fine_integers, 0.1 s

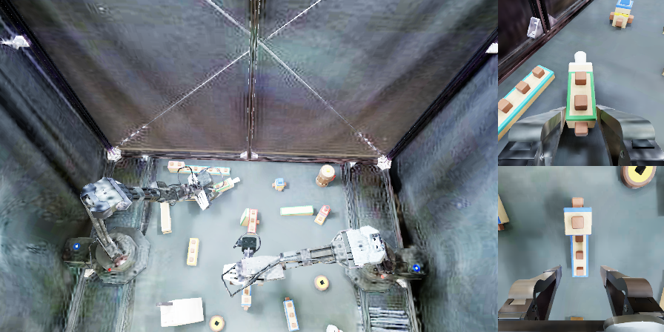R -84 -2 107, -1 0 -100, 3 100 0, 51. L 274 127 27, 39 -70 -59, -88 -48 -1, 31. Camera -220 6 1246, 44 0 -90, 3 -100 2
-8397,-246,10700,-438,-31325,-68,5088,27413,12725,2723,21182,-12547,10737,3059

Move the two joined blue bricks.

-8397,-248,10690,-407,-31336,-50,5190,27799,12713,2354,21172,-12474,10858,0
